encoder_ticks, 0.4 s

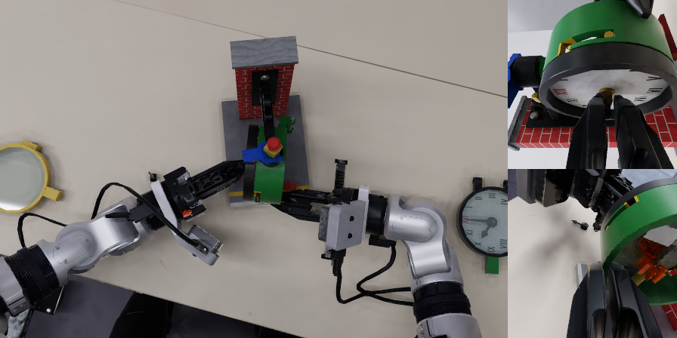R joints -38 -38 36 30 29 -41 68, 265 -41 79, 0 98 -22, 91 9 40, 5. L joints -28 50 -52 -5 52 -5 23, 296 14 98, 60 -80 3, 8 2 -100, 8. Camera 142 -30 848, 20 4 -98, 18 -98 0
1614,1611,2460,2394,2382,1582,2817,5,1730,2616,1459,1988,2637,1994,2308,8

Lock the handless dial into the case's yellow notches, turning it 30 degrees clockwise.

1615,1612,2460,2392,2381,1582,2819,16,1733,2615,1459,1988,2639,1994,2313,0
